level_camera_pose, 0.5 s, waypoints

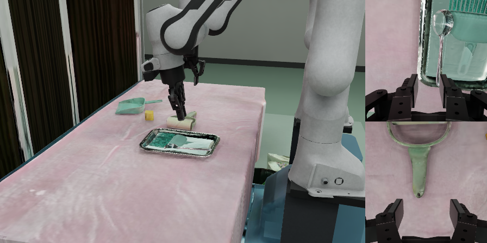R 21 424 1463, -1 100 3, -93 -2 36, 52. L -7 427 1108, 20 98 -3, 18 0 98, 26. Camera 582, 0 38 92, 100 1 0
R505606616499600503407498536052 L498607527520598497518500598026

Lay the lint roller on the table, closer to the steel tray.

R507606615500600500406500535052 L498607527520598497518500598025
